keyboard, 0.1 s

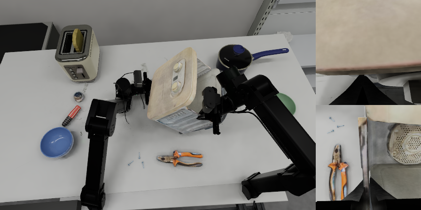R 137 649 293, -56 83 2, 11 6 99, 3. L 5 779 513, 99 -6 9, 9 9 -99, 0. Camera 857, -2 88 47, 100 2 0

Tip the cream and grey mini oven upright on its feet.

R> d12 f4 s1 j3 x3 L> d6 r4 s1 e1
